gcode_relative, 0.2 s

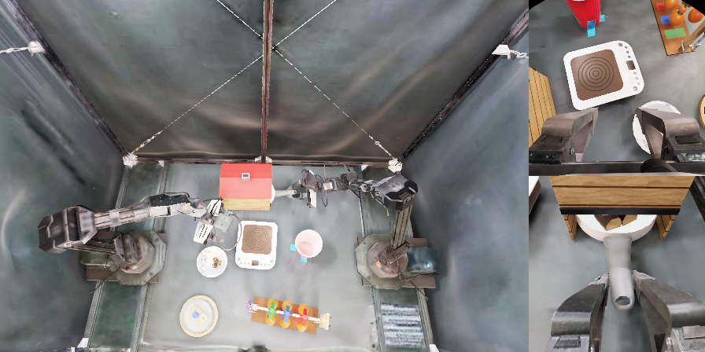R 271 -114 41, 1 88 -48, 100 0 2, 20. L 60 131 172, -18 -49 -85, -94 33 0, 46. Camera -226 7 1233, 43 -1 -90, 2 -100 2

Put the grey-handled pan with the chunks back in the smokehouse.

T1 G91 G1 X0.3 Y12.6 Z-0.6 A0.0 B0.0 C0.0 S0.0
T2 G91 G1 X0.0 Y0.0 Z0.0 A0.0 B0.0 C0.0 S46.7
